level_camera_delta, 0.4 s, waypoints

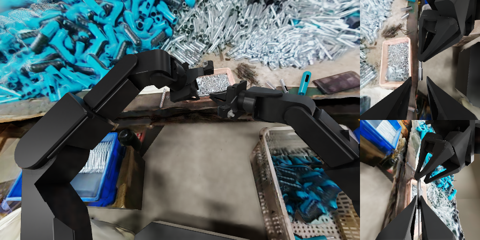R 70 433 332, -77 36 52, -1 -83 56, 8. L 15 424 338, 53 83 17, 4 17 -98, 31. Camera 1149, -7 86 50, 100 8 0

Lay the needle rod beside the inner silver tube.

R500495500501500501492 L513501500502503499502
